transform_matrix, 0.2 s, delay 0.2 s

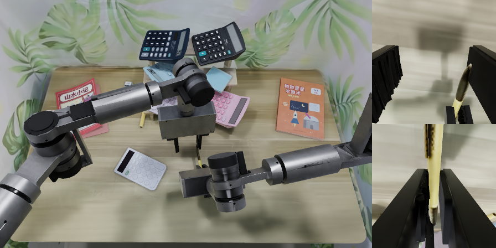R 346 25 55, 47 9 -88, -14 99 3, 9. L 422 64 62, -14 -3 -99, 12 -99 1, 56. Camera 118 81 779, 46 -2 -89, -2 -100 1
right matrix: -0.871 -0.143 0.470 0.346 -0.111 0.989 0.095 0.025 -0.478 0.030 -0.878 0.055; gripper: 0.009
left matrix: 0.982 0.125 -0.144 0.422 0.122 -0.992 -0.027 0.064 -0.146 0.009 -0.989 0.062; gripper: 0.056

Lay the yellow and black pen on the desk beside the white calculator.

right matrix: -0.876 -0.111 0.470 0.340 -0.086 0.994 0.074 0.028 -0.475 0.025 -0.879 0.054; gripper: 0.000
left matrix: 0.983 0.138 -0.120 0.425 0.137 -0.990 -0.017 0.066 -0.121 0.000 -0.993 0.061; gripper: 0.055
